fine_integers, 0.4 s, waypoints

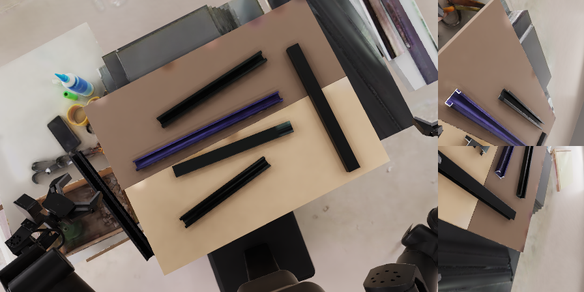R 360 -534 217, 71 41 -58, 50 -87 0, 107. L 470 367 136, 52 -66 -54, -70 -69 18, 107. Camera 396 -24 919, 5 1 -100, -35 -94 -3
35969,-53432,21720,-25105,-6625,-12976,10660,47045,36652,13583,22402,-8092,11047,10660

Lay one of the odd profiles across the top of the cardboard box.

35969,-53431,21720,-25105,-6625,-12976,10660,51208,21613,12664,20914,-10487,9445,10660
